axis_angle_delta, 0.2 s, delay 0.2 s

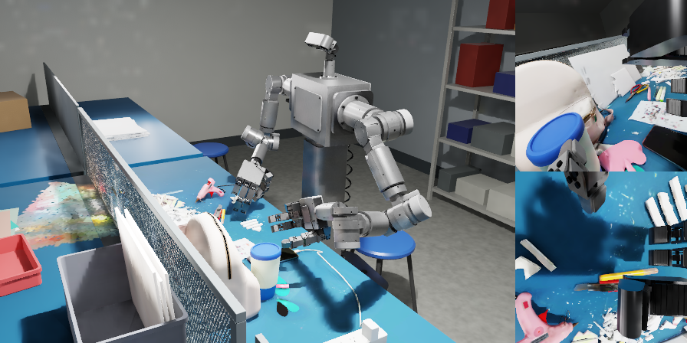R 317 -47 60, 5 -23 -97, -89 -45 6, 73, tips -59 -52 145, -80 -134 144, -57 -155 142, -5 -90 64. L 374 426 168, 94 2 -34, 2 -100 1, 129, tips -62 47 147, -95 192 126, -74 218 119, -11 105 32. Camera 904 1675 855, -32 -88 -34, -94 34 0

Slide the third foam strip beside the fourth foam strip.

right position: -0.1 4.2 1.5; rotation: 0.12 -0.08 0.99 0.8; gripper: 7.5; thumb: 0.0 -0.1 0.0; index: 0.0 0.0 0.0; middle: 0.0 0.0 0.0; ring: 0.0 0.0 -0.1
left rotation: 0.67 0.66 -0.34 0.1
